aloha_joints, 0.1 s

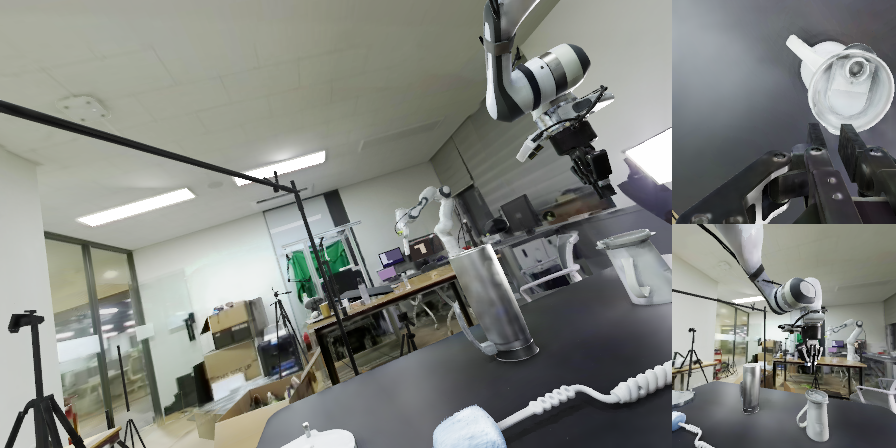R joints 10 27 -31 -103 17 125 87, 615 -190 249, 0 1 -100, 90 -44 -1, 18. Camera 21 411 263, 98 -3 21, 5 -94 -34
[0.173, 0.475, -0.533, -1.806, 0.305, 2.182, 1.525, 0.20]

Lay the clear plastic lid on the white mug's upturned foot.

[0.185, 0.467, -0.539, -1.825, 0.301, 2.200, 1.535, 0.20]
